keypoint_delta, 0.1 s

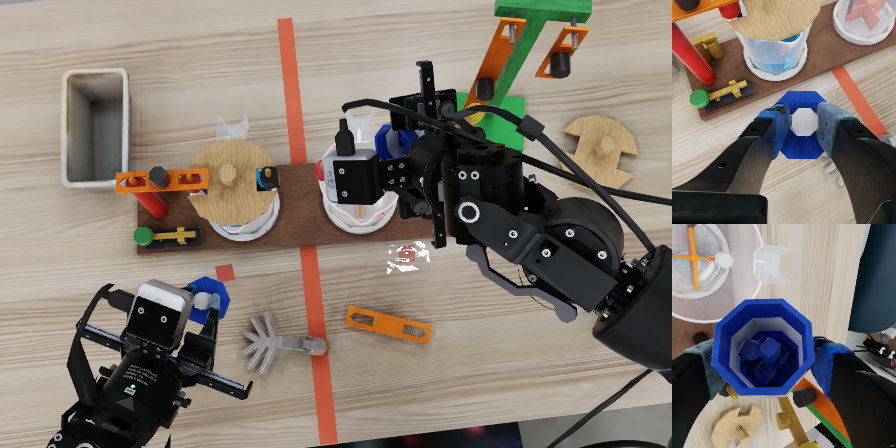R 71 645 247, -20 82 53, -12 -56 82, 44. L -131 682 96, 29 58 76, 93 0 -36, 16. Camera 817, 0 97 25, 100 0 0

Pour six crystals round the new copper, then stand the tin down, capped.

R498499522503477536511527463 L500500500485500506515500495
